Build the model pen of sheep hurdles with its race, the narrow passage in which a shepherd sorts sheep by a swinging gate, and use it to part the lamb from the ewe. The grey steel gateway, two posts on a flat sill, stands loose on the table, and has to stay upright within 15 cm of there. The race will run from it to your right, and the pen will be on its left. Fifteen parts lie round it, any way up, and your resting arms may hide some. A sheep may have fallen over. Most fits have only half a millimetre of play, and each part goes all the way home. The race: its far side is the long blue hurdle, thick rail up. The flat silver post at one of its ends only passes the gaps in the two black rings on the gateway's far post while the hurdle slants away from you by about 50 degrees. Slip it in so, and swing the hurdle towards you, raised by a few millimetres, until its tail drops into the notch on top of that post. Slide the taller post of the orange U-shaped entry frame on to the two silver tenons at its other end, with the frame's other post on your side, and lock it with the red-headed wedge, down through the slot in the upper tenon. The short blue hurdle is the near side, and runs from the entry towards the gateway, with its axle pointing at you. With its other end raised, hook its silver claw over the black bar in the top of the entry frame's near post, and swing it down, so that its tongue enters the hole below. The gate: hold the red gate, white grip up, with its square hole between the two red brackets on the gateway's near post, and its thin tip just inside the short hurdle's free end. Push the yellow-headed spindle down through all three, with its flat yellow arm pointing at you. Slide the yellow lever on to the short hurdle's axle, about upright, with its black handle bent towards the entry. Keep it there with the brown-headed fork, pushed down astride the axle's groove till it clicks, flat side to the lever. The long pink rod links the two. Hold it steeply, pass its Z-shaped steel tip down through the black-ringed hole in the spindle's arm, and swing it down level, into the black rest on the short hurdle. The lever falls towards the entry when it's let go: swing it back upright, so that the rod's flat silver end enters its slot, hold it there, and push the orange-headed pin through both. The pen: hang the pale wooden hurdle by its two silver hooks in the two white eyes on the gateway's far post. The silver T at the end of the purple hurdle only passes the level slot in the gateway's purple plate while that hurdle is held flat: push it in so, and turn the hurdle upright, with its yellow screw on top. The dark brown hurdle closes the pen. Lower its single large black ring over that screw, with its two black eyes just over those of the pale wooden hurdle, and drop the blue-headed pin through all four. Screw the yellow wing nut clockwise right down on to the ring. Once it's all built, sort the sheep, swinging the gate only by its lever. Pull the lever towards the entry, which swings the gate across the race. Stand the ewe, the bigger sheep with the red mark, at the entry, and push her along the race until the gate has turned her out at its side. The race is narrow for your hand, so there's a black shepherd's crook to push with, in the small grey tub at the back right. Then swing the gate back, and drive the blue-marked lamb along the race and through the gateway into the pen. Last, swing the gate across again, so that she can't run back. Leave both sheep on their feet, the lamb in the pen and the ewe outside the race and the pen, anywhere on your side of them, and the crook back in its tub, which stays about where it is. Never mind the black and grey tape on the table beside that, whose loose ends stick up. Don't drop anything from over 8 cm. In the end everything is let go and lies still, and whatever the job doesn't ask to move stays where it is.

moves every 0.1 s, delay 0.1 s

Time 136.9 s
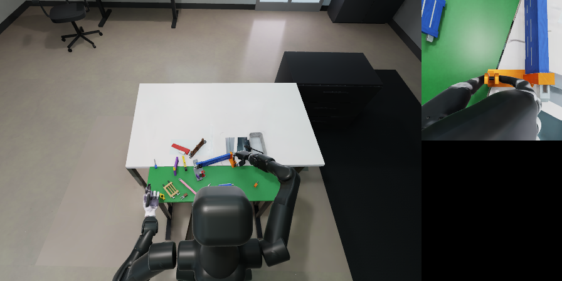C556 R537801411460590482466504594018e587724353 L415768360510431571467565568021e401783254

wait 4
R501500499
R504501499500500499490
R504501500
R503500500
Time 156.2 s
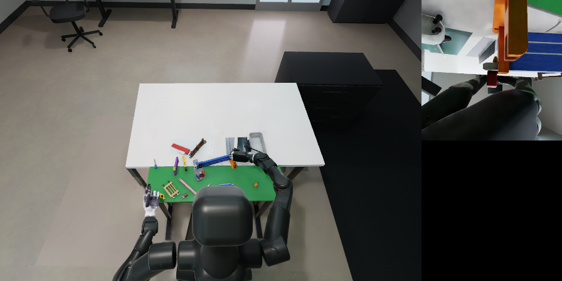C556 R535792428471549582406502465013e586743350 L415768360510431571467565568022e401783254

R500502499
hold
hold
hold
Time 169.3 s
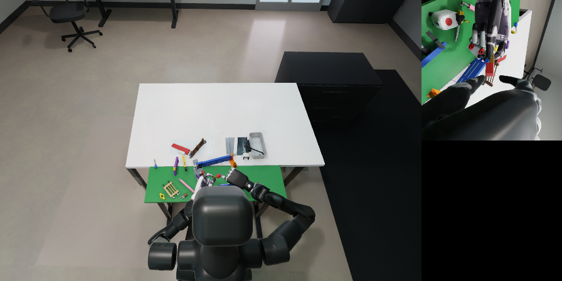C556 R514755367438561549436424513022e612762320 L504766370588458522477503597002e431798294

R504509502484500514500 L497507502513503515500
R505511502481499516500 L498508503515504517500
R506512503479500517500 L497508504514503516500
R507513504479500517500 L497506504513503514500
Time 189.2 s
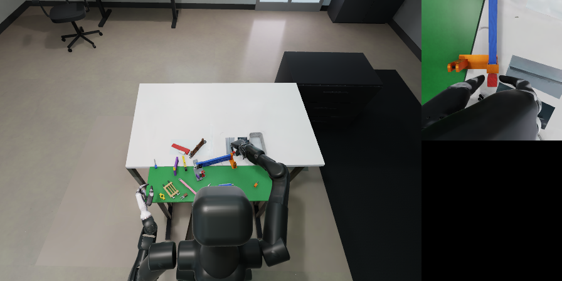C556 R535791425489599494470502595022e576721357 L415769361549480585417460538014e415792254

R502477502
R503476503
R501484502
R500492502
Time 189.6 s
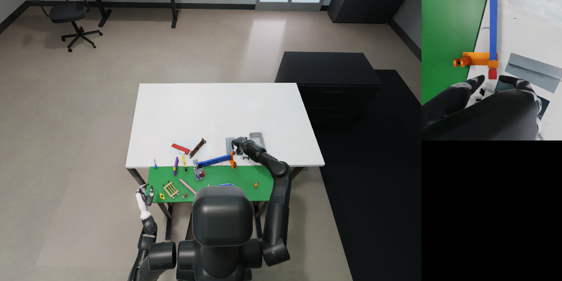C556 R536784425489599494469503595022e577717356 L415769361549480585417460538014e415792254

hold
hold
hold
R500498495497496501500
R500496490494491501500
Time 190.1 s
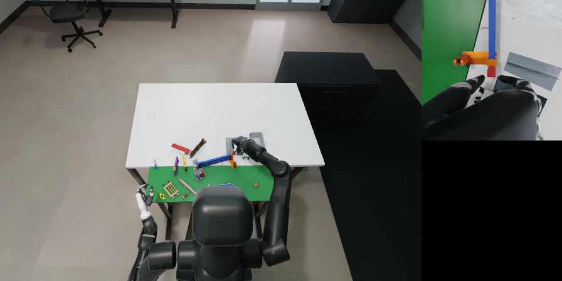C556 R535783425489599493468503595022e577716356 L415769361549480585417460538014e415792254

R501494489494488502500
R502493490494488502500
R501495483493484504500
R499496476492479507500
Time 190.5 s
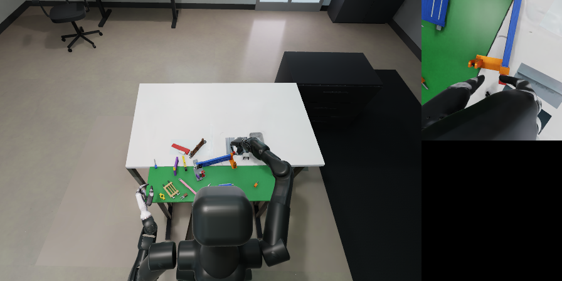C556 R534781419488597481452511587022e579715356 L415769361549480585417460538014e415792254

R500499473494479509500
R503502473496481510500
R504504476498486509500
R504504481500490509500
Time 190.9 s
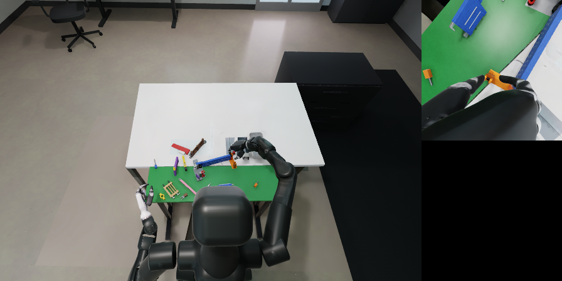C556 R533779410485594470429510570022e582716355 L415769361549480585417460538014e415792254

R500505475502493514500
R497509468504494519500
R502513463507499517500
R504513462508504516500
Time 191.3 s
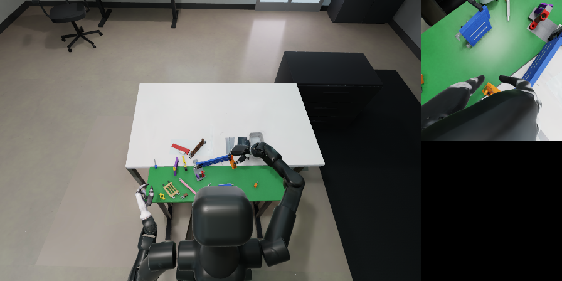C556 R531778402473593474421494560022e595730349 L415769361549480585417460538014e415792254

R505514461508510513500
R505514463508514511500
R504514465507516508500
R503513468505516506500
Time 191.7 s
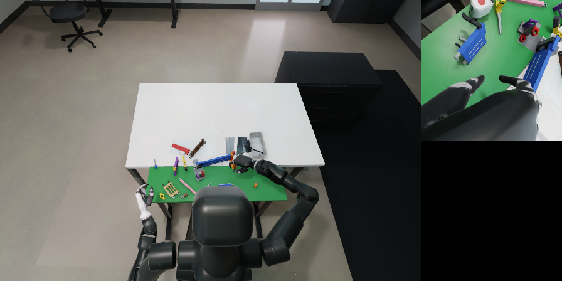C556 R530780388451587494434467568022e612739334 L415769361549480585417460538014e415792254

R500512471504515504500
R498510474503515503500
R497509478501513502500
R497508481501511501500e469602447
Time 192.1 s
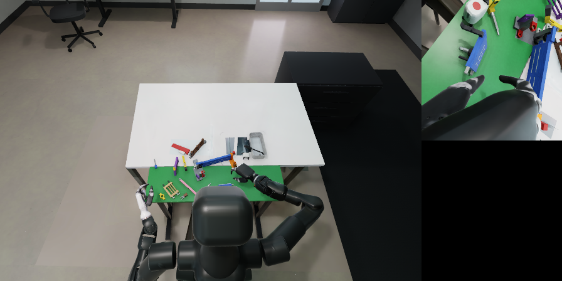C556 R530782380448585512452459577022e615749324 L415769361549480585417460538014e415792254

R496513481498514505500
R496517478496515506500
R493515477496515505500
R492512480498516503500e437557459
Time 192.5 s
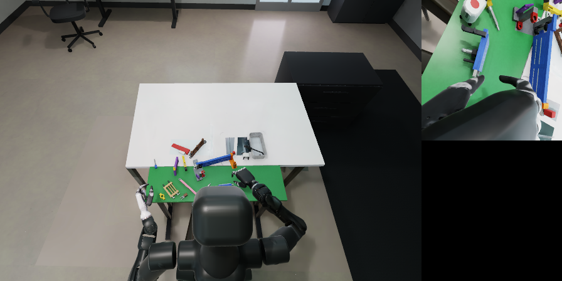C556 R531785376453585523465458584022e602779308 L415769361549480585417460538014e415792254

R490509481499517504500e434548461
R488510480498516503500
R488512488499509503500
R488514496499503503500e467514478
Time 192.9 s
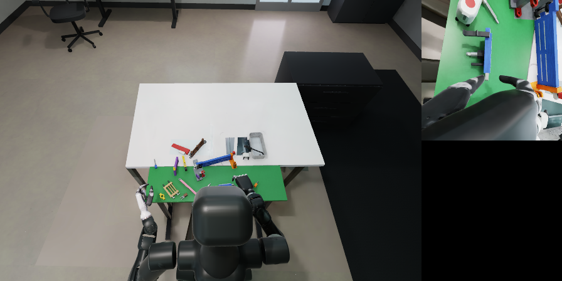C556 R530787371459585534484457589022e582795296 L415769361549480585417460538015e415792254

R495512499e478509485
R498506499
hold
R502501500
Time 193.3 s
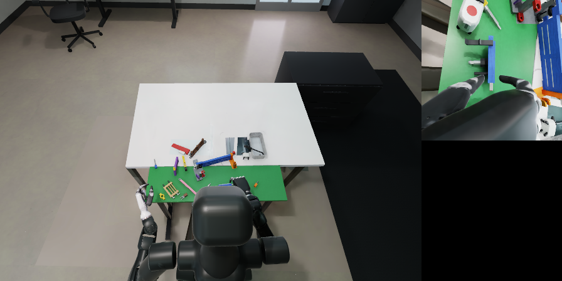C556 R527791370458584533487458590022e575798292 L415769361549480585417460538015e415792254

R502501500
hold
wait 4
R499503501
R498505502
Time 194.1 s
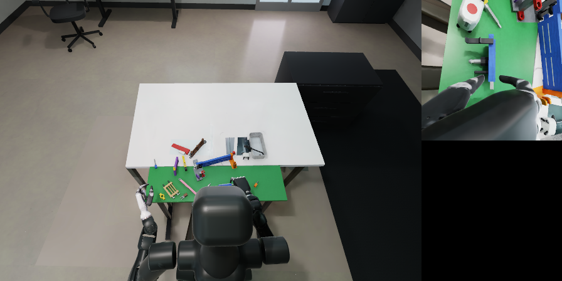C556 R528791370458584534487458590022e574798291 L415769361549480585417460538015e415792254

R498507502e482505492
R497507502e477506490
R496507502
R496506501
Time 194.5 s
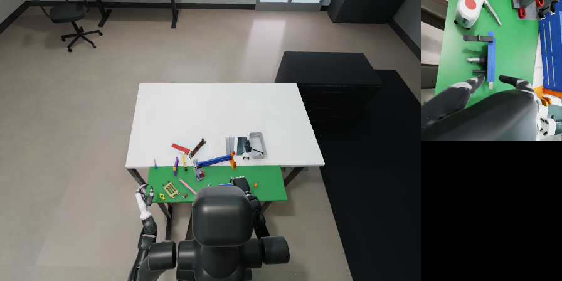C556 R528793371459585534486457589022e571799289 L415769361549480585417460538015e415792254

R497506501e481503493
R498507502e478504492
R496506502
R496506502
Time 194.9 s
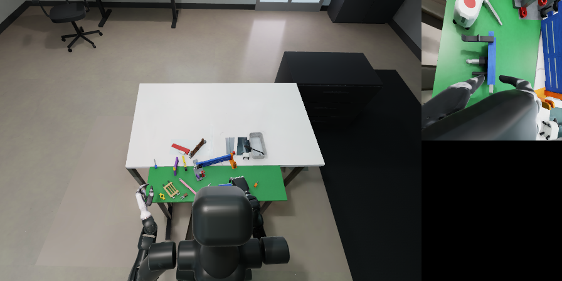C556 R527795372459585534486458589022e565800287 L415769361549480585417460538015e415792254

R497507502
R498506502e490501496
R498504500500500499475e491501497
R498501500500501500475
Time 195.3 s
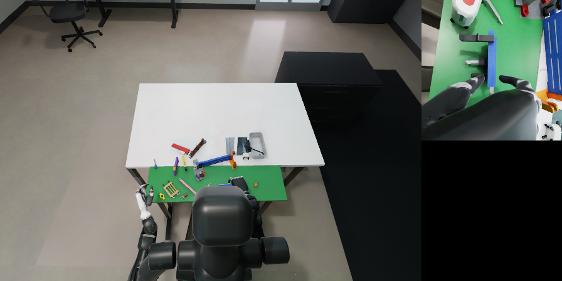C556 R526797373459585534486458589017e562800286 L415769361549480585417460538015e415792254

R498500500500500501494
R499500500500500501494
R499501499500500500494
hold
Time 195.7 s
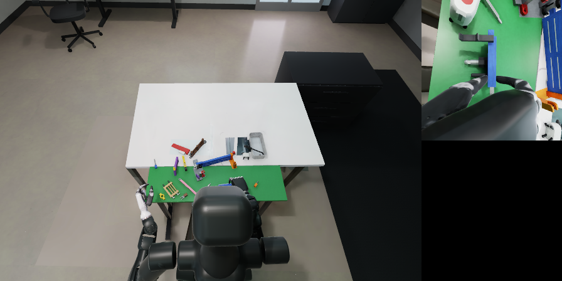C556 R526797373460585535487457589012e561801286 L415769361549480585417460538015e415792254

hold
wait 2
R499491500
R500481501
R504478515495497504494
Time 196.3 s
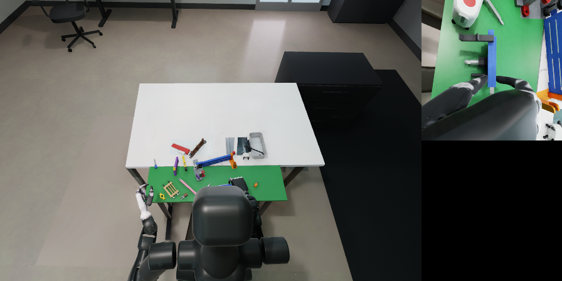C556 R526797372460585533486459590012e562800288 L415769361549480585417460538015e415792254

R507477531491495509494
R514476548487494511494
R518475556485493512494
R520474559486493511494
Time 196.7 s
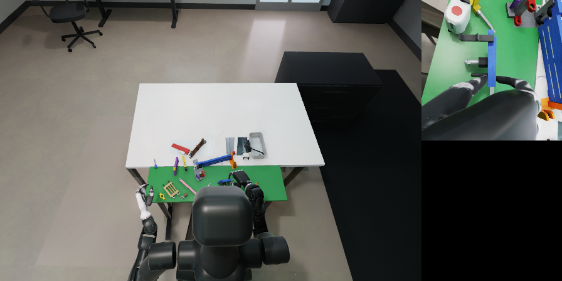C556 R527792381445583511482475595012e566795304 L415769361549480585417460538015e415792254

R519474557487493510494
R516476550488493509494e529454557
R514477545489494509494e528451550
R515485538492496506494
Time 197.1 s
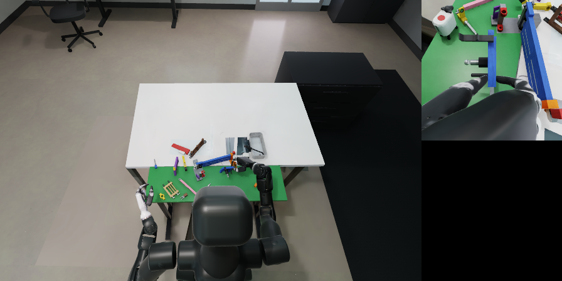C556 R531787399432572487474493596012e574782327 L415769361549480585417460538015e415792254

R512490532494497505494
R505499518497499503494
R500508508e509491504
R498506502e510496500
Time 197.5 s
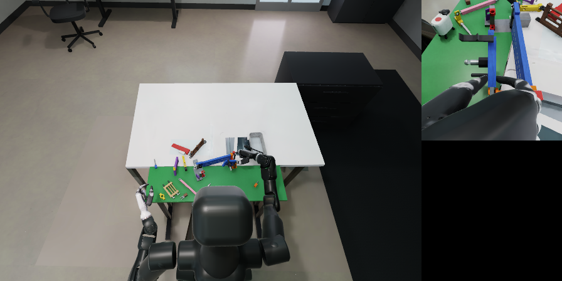C556 R535786408430568478471500596012e577772337 L415769361549480585417460538015e415792254

R502505500
R504499501
R502497501
R501497501
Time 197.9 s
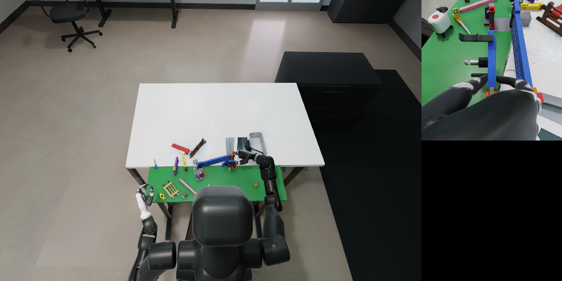C556 R534788408430568479470499595012e580771336 L415769361549480585417460538015e415792254

R501497501
R501498501
R500498501
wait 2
R500502500
R499505500
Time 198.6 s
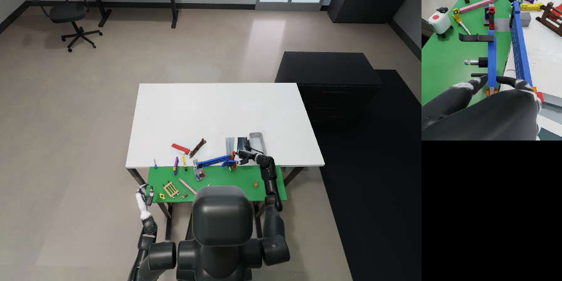C556 R534788408429567479470499596012e580771336 L415769361549480585417460538015e415792254

R499507500501500499494
R499507500
R500506499e506499499
R501504499e506498499
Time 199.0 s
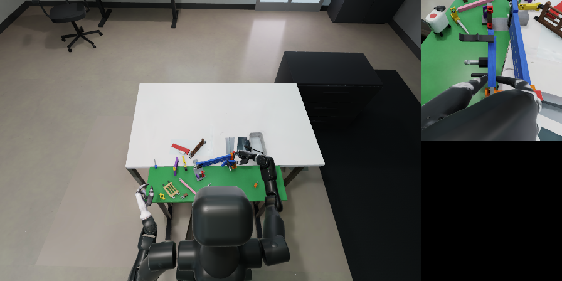C556 R534788409429568480471498596012e580771336 L415769361549480585417460538015e415792254

R501503499
R503502500
R501502500
hold
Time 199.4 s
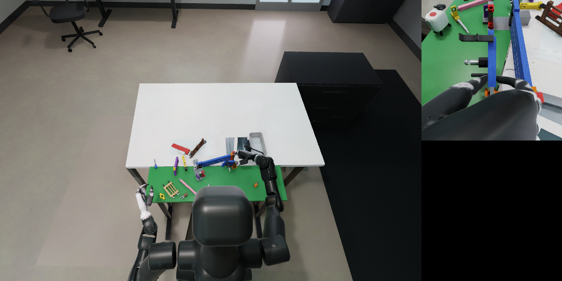C556 R534789408429568480470498595012e581771336 L415769361549480585417460538015e415792254

R501502499
R503502498
R503501499
R502501499
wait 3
R499501500500499501494
R498502501
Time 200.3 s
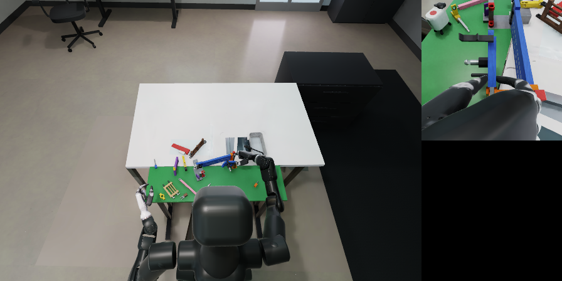C556 R534790408430568480471498596012e581771335 L415769361549480585417460538015e415792254

R497502501
R498501501
R499502500
R499503500
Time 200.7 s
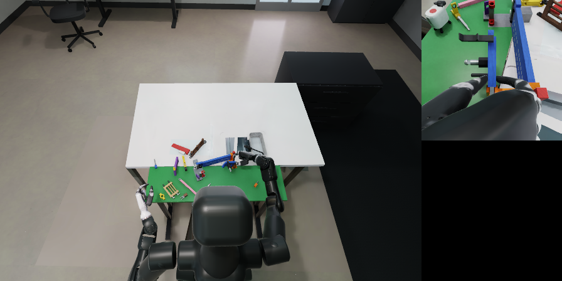C556 R535791408430568479471498596012e581771335 L415769361549480585417460538015e415792254

R499503500e506498500
R499502500e506497500
R500503500
R501502501
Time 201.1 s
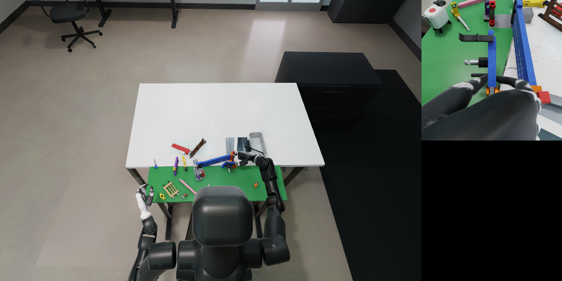C556 R534792408429568479470498595012e582771335 L415769361549480585417460538015e415792254

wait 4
R498500500
R497501500
R497502500
R498502500
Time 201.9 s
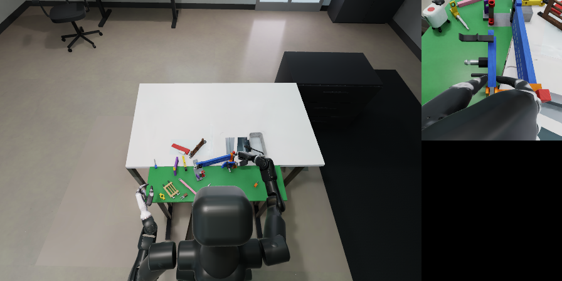C556 R534793408429568479470498595012e582771335 L415769361549480585417460538015e415792254

R499502500
hold
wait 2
R500500500501500498494
R500500501502500496494
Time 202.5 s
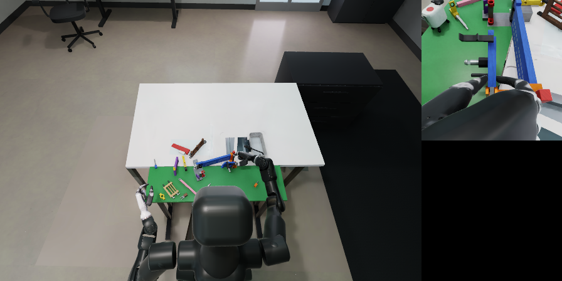C556 R534793408429568479471498596012e582771335 L415769361549480585417460538015e415792254

R499501501502500495494
R498500500501500495494
R499500500502500493494
R500501500503500490494
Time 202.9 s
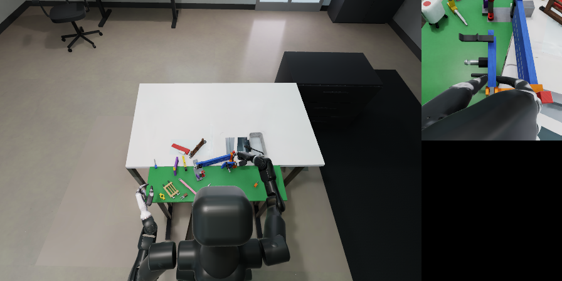C556 R533794408434573481470498595012e582771335 L415769361549480585417460538015e415792254

R500501500503500490494
R500501499502500490494
R500502499502500490494
R500502499503499490494
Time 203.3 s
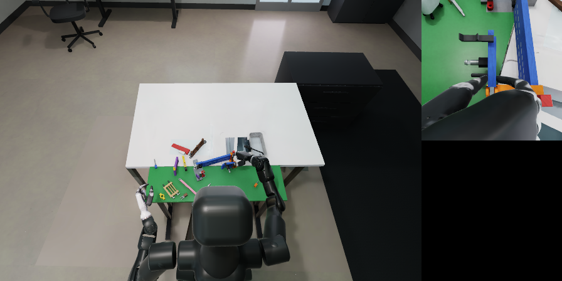C556 R533794408444581485470497595012e582771335 L415769361549480585417460538015e415792254

R498502499503499490494
R497502498502500490494
R498502499502500490494
R499502499502500490494
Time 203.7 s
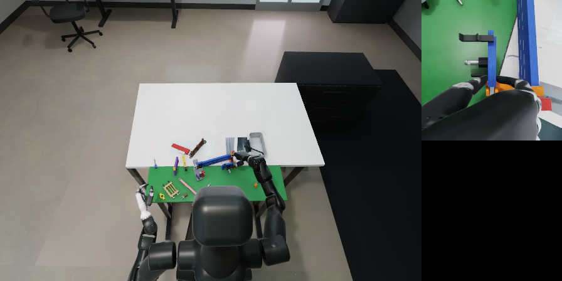C556 R532795408455588488469497595012e582770336 L415769361549480585417460538015e415792254

R499502499502500490494
R498502499503500490494
R499501499502500492494
R499501499501500495494
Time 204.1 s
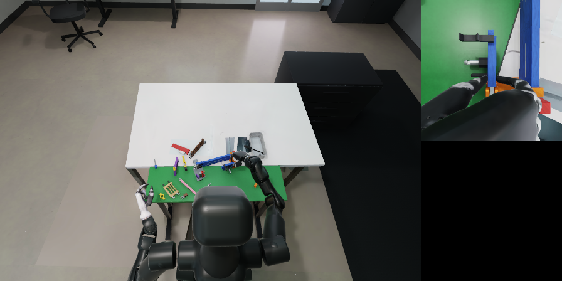C556 R532796408467594492469497595012e581770337 L415769361549480585417460538015e415792254

hold
hold
hold
hold
